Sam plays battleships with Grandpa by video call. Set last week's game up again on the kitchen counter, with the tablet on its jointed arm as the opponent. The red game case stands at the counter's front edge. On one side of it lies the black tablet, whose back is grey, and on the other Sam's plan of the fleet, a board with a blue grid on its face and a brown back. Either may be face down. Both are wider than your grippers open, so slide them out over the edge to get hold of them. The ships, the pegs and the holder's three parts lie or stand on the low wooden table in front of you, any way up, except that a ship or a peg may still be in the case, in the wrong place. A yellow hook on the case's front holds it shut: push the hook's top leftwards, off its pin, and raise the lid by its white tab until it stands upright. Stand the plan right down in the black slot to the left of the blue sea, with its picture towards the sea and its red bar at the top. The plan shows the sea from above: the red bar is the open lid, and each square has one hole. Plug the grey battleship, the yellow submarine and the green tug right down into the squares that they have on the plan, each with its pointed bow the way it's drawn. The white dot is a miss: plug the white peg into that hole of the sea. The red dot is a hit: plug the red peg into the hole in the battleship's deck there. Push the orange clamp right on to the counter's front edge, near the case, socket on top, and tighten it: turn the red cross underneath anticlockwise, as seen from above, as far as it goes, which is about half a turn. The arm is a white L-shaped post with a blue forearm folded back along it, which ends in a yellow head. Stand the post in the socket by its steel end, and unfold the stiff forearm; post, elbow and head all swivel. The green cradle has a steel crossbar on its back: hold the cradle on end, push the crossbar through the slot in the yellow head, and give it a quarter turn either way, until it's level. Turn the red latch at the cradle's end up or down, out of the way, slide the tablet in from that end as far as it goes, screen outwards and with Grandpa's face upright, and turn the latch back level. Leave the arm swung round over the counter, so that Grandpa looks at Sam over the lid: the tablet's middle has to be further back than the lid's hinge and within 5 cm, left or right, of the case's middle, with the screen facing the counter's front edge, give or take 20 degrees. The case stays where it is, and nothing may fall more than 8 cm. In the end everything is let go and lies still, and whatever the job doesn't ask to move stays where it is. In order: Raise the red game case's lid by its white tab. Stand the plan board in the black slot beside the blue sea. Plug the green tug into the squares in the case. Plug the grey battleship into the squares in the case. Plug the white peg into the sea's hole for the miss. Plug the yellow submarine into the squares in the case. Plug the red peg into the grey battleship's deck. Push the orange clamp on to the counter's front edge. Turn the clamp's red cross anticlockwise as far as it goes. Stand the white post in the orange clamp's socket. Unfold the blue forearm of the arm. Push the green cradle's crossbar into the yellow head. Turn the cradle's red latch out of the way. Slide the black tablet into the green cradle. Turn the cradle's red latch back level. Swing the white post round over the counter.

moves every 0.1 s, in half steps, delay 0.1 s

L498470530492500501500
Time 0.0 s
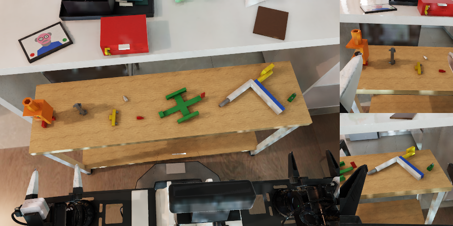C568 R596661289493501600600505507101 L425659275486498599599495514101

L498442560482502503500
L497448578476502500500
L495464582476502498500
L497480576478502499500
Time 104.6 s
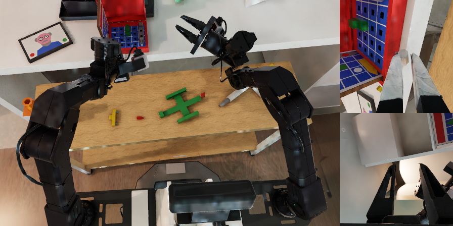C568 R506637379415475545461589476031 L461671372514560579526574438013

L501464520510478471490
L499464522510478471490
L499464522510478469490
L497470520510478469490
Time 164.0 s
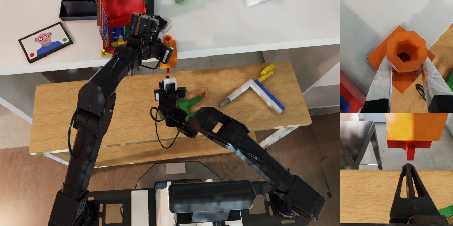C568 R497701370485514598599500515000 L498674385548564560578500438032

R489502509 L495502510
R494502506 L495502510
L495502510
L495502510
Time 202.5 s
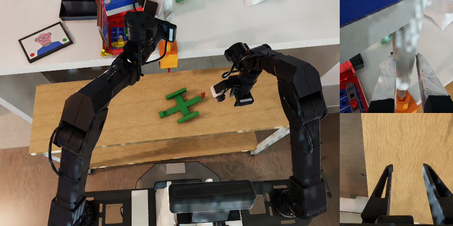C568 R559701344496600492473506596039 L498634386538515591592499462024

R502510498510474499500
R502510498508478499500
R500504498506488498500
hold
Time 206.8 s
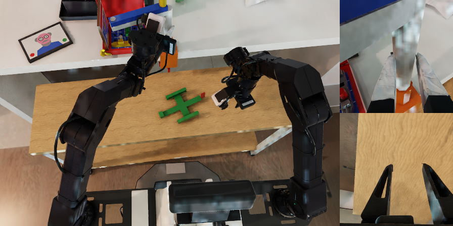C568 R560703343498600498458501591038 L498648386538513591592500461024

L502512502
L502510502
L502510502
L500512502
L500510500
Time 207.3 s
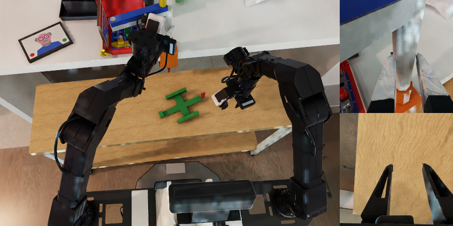C568 R560703343498600498458501591038 L498648386538513592592500462024

L500506500
L500504500
L500504500
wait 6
L500502500500500500525
L500502500500500500525
L500504500500500500521
L500504500
hold
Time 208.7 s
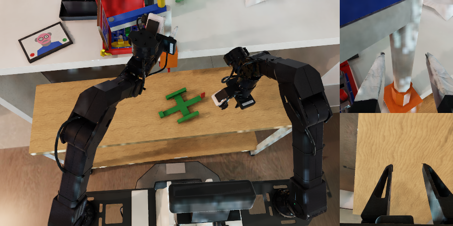C568 R560703343498600498458501591038 L498648386538512592592500462048

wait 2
L488494471
L478486444
L476480440
L492440445501498508500
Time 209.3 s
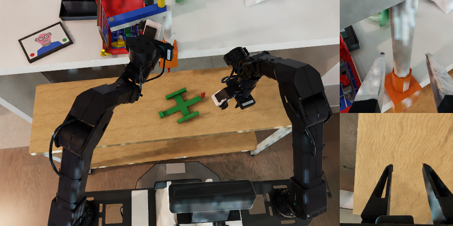C568 R560703343498600498458501591038 L496649380538514591592500462048

L506416446499496518500
L511384459499498514500
L504362476500498506500
L470374506490502493500
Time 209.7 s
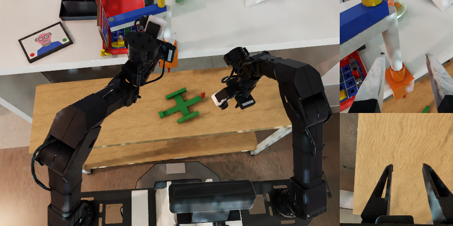C568 R560703343498600498458501591038 L496635372534521592593508463048

L446392526481506485500
L446434526489500489500
L473474514
L502508502
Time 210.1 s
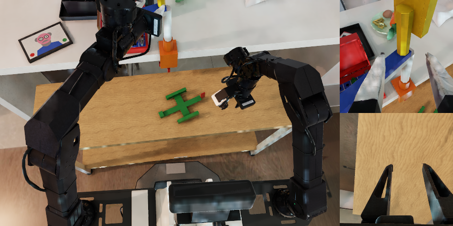C568 R560703343498600498458501591038 L489616374537524590592499462048

L504506502
hold
hold
hold
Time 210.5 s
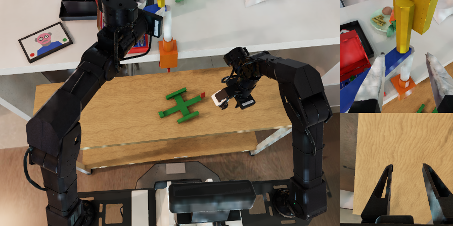C568 R560703343498600498458501591038 L489618375537526589592499461048

hold
L507506515498502498484
L516514531498504498484
L516520537498502498490
L512524535
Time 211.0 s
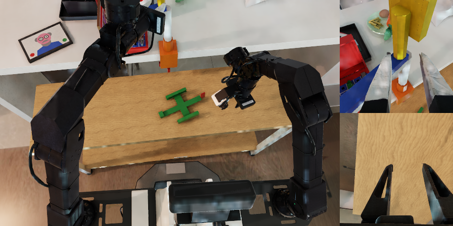C568 R560703343498600498458501591038 L491618378540525588591498459033

L510518531
L510512529
L505508520498500500468
L501508510498500500468
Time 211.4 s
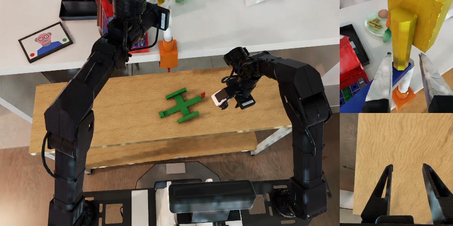C568 R560703343498600498458501591038 L494620383540525588591498459026

L500504502498500500481
L498504502500500500481
L498504502500500500481
L505502484
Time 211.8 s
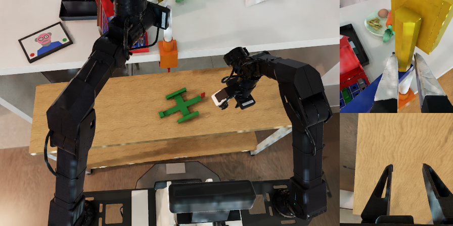C568 R560703343498600498458501591038 L494621383540526588591498459020

L508502468
L513502451500502502490
L516506437
L511506427500504502490
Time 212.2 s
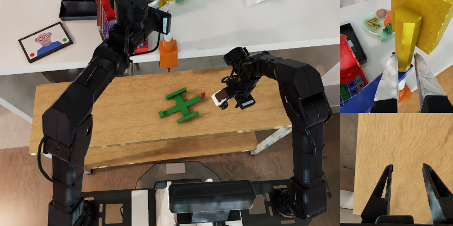C568 R560703343498600498458501591038 L495621378540524588591498459020

L505506420
L500506444
L494506443498500504490
L488502433
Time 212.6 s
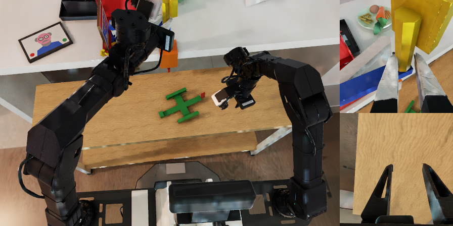C568 R560703343498600498458501591038 L497621366542524587590499457020

L490506445
L486506443498502502490
L482502435
L486506445
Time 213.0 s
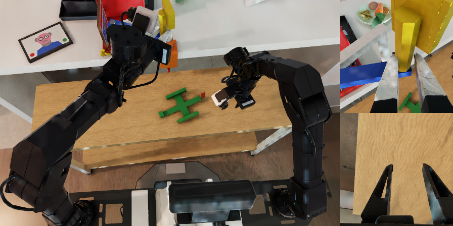C568 R560703343498600498458501591038 L495621356542524587590499457020

L484506443
L476502434500502502490
L480506445
L481506449
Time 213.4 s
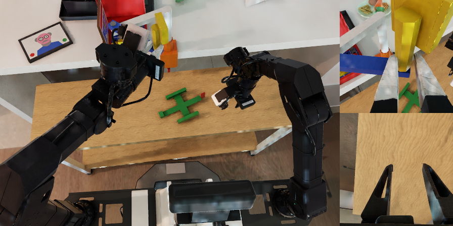C568 R560703343498600498458501591038 L491621345543524587590499456020

L479502451500504502490
L475506448
L484506467
L486506473
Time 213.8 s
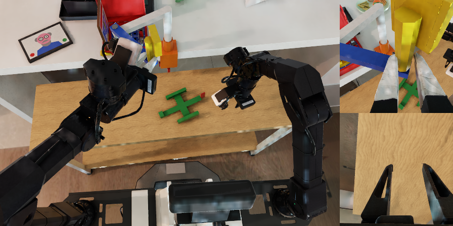C568 R560703343498600498458501591038 L488622338544524586589499455020

L488506473
L486506471
L490506475
L489506479
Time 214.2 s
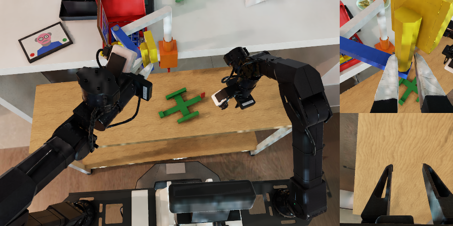C568 R560703343498600498458501591038 L486622334544524586589499455020

L491506479
L491506481
L491506481500502502490
L491506483
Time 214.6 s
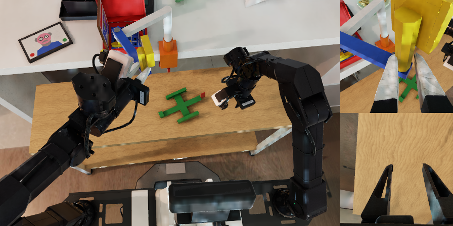C568 R560703343498600498458501591038 L484622331544524586589499455020

L495504490
L496504494
L498504496
L498504496
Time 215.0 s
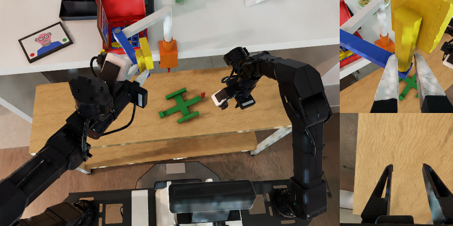C568 R560703343498600498458501591038 L484622330545524586589500454020

L498504496
L498504496
L498504496
L498504498
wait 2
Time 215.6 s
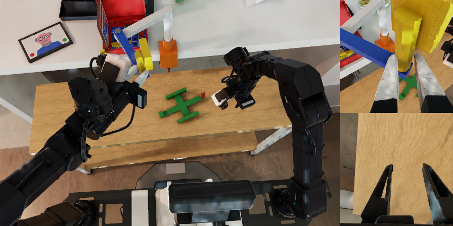C568 R560703343498600498458501591038 L484622329545524586589500454020

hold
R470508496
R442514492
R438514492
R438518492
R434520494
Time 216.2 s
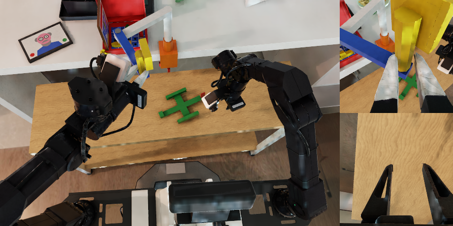C568 R551704342498600499458500591038 L484622329545524586589500454020

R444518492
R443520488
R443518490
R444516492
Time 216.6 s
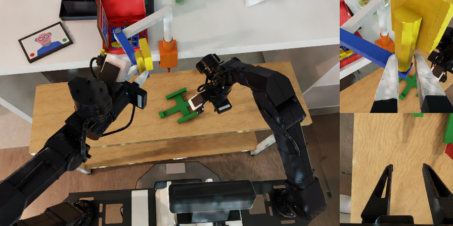C568 R540707341498600499458500591038 L484622329545524586589500454020

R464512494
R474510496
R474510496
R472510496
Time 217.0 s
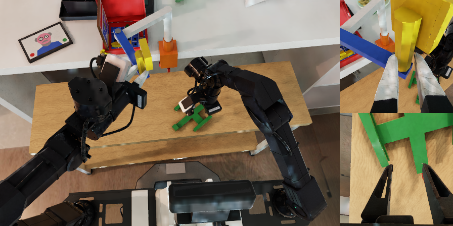C568 R532709340498600499458500591038 L484622329545524586589500454020

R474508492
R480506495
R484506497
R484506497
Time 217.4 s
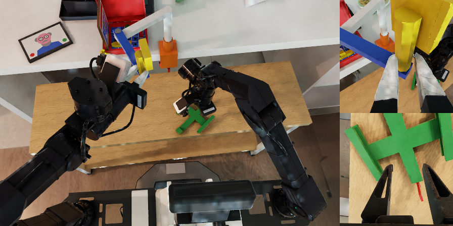C568 R528710340498600499457500590038 L483622329545524586589500454020

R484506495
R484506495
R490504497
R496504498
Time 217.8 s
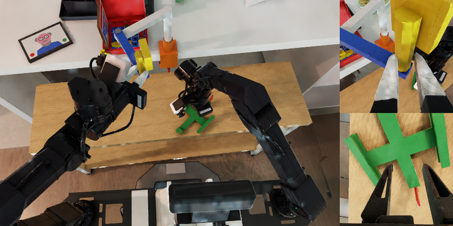C568 R525711339498600499457500590038 L483622329545524586589500454020

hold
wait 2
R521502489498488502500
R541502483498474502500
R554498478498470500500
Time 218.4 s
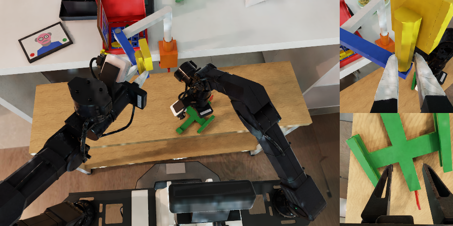C568 R527712337498600498451501587038 L483622329545524586589500454020

R547492487500476500500
R537494488500482500500
R522498495502490502500
R520498497502492502500
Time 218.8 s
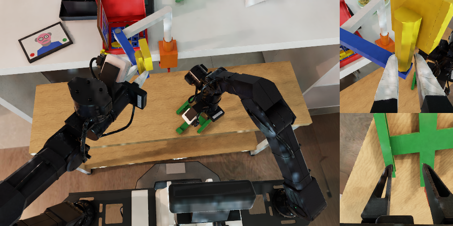C568 R534712334499600497437502578038 L483622329545524586589500454020

R518498497502490500500
R520496495500490500500
R518498497500492500500
R518498499502492500500
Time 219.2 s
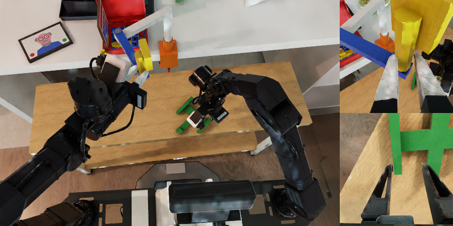C568 R537712333499600496432502573038 L483622329545524586589500454020

R518498499502492500500
R516498497500492500500
R512498501
R506498502
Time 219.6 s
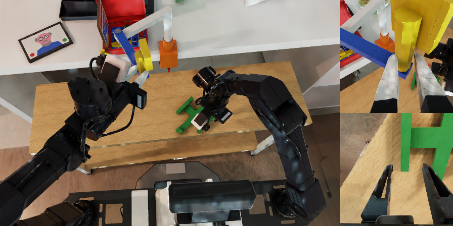C568 R540712332499600496428502569038 L483622329545524586589500454020

R504498502
R504498504
R504500504
R502500504
hold
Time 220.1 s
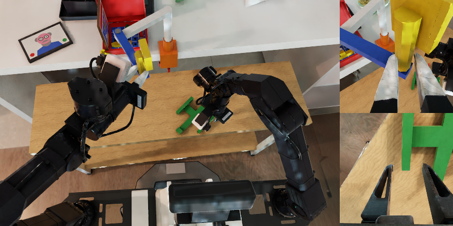C568 R540712332499600496428502569038 L483622329545524586589500454020

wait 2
R502522504504500502500
R504544506
R506550502
R506548498
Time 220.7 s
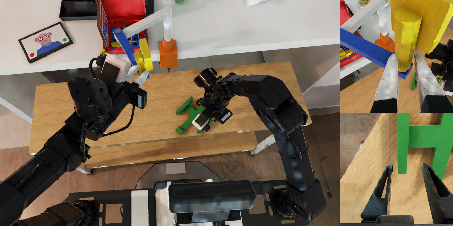C568 R540715333496600499428498569038 L483622329545524586589500454020

R502530496500500498461
R502514496500500498461
R500504498500500500476
R500502498500500500489
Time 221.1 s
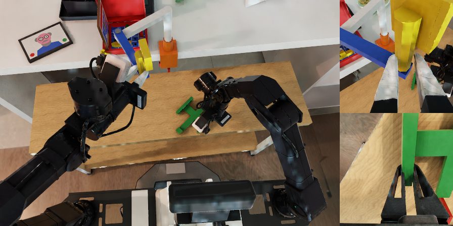C568 R541721333497600499428499569012 L483622329545524586589500454020

R498502498500500500489
R498502498500500500489
R498490500
R500478500
R500456500
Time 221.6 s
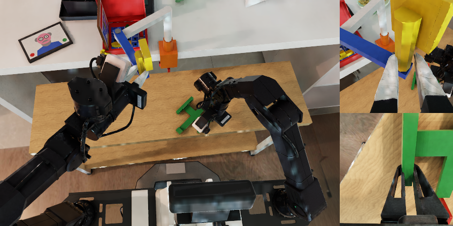C568 R541720333498600498428499569012 L483622329545524586589500454020

R496438504
R494452506
R496476504
R500494500
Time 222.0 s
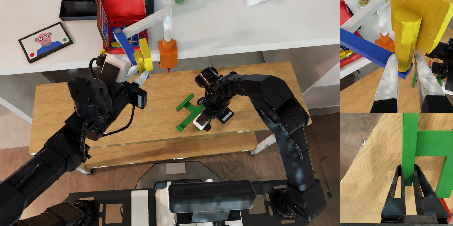C568 R541713333497600499428499569012 L483622329545524586589500454020

hold
hold
R477492480503512510490
R454486461507522518490
R458484467507514516490
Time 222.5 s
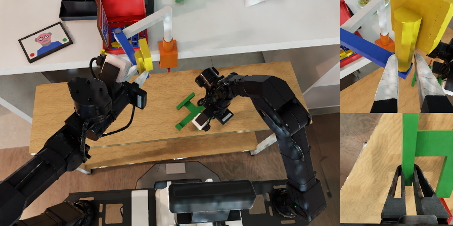C568 R539712332494600500433496574012 L483622329545524586589500454020

R458480461505512518490
R455480457504522524490
R456476445504524530490
R456472441502522532490
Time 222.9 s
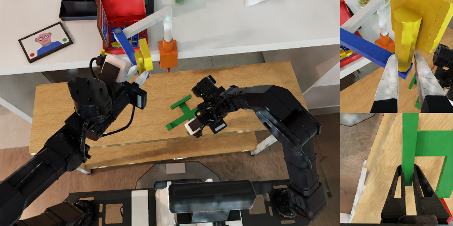C568 R531709324481598505447485583012 L483622329545524586589500454020

R468468444498522530490
R471466448496522532490
R475464452494520532490
R481464457492520532490
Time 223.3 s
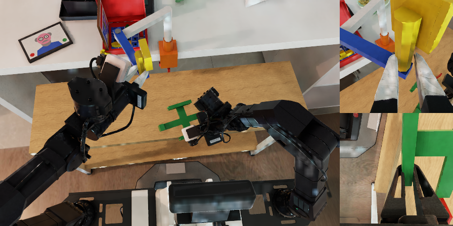C568 R525704314463592508466479592012 L483622329545524586589500454020

R482462465490520531490
R484460469488518533490
R483456479488518533490
R483454485488516533490
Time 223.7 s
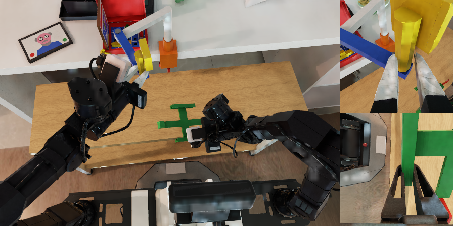C568 R522698307445583506484482597012 L483622329545524586589500454020

R480448495490516535490
R482444503488516535490
R479438513490514535490
R479434519490512535490
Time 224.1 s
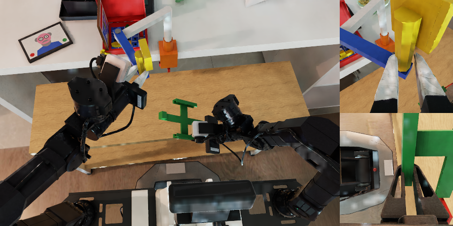C568 R518689305429570505499491600012 L483622329545524586589500454020

R474426526489510537490
R474422530491508540490
R474414536493506540490
R471406540495504542490
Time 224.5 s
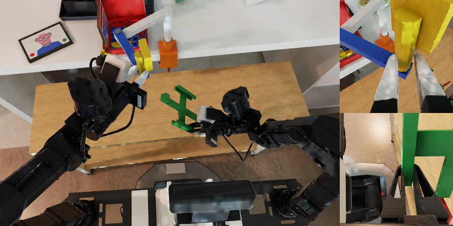C568 R514676309414551505507502600012 L483622329545524586589500454020

R471396544497500542490
R473392544499496542490
R475390542499492540490
R477388541501490540490
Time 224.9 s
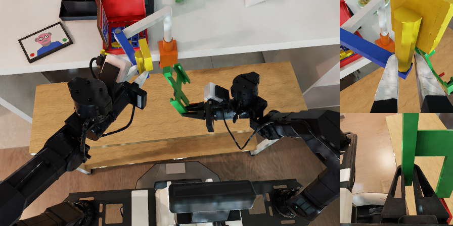C568 R508657316404526502504509599012 L483622329545524586589500454020

R482384533503486538490
R486384527508482537490
R491386519510476533490
R495390512512474529490
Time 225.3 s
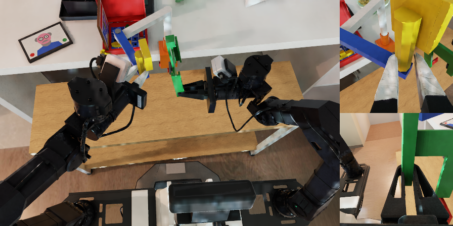C568 R505635321400502490490510599012 L483622329545524586589500454020

R498400502516472523490
R500406494519470521490
R492446493513482513490
R486484499510494507490
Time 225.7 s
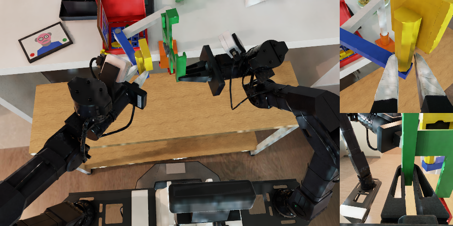C568 R504617320405489471471501596012 L483622329545524586589500454020

R482504497
R482504495
R482502493
R482498493
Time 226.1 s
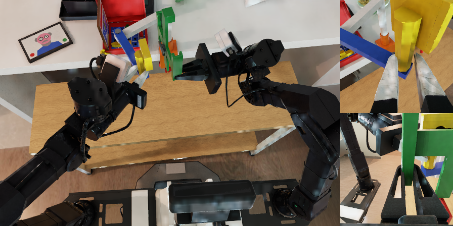C568 R502617320405489470469499595012 L483622329545524586589500454020

R486498493
R492496495
R496496498
R498496500
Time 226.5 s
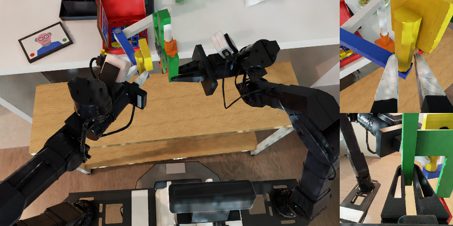C568 R500617319406489469469499595012 L483622329545524586589500454020

R498496500
R498496500
hold
hold
hold
